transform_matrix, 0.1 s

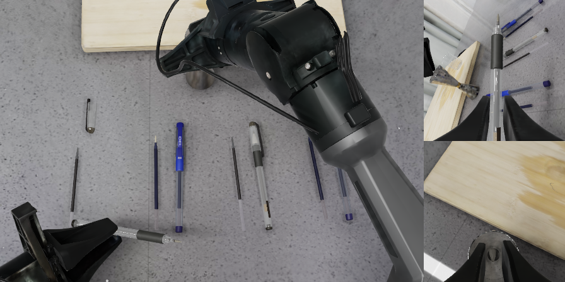R 477 -26 133, 51 28 -81, 49 -87 0, 14. L 240 83 108, 55 -78 -30, -64 -17 -75, 10. Camera 154 5 718, 30 -6 -95, -2 -100 6
right matrix: 0.708 0.488 0.510 0.477 0.397 -0.873 0.284 -0.026 0.584 0.001 -0.812 0.133; gripper: 0.014
left matrix: -0.535 -0.637 0.554 0.240 -0.608 -0.165 -0.777 0.083 0.587 -0.753 -0.299 0.108; gripper: 0.010

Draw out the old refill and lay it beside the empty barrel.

right matrix: 0.657 0.497 0.567 0.456 0.381 -0.868 0.319 -0.037 0.651 0.006 -0.759 0.156
left matrix: -0.460 -0.602 0.652 0.249 -0.770 -0.096 -0.631 0.080 0.443 -0.792 -0.419 0.095; gripper: 0.000
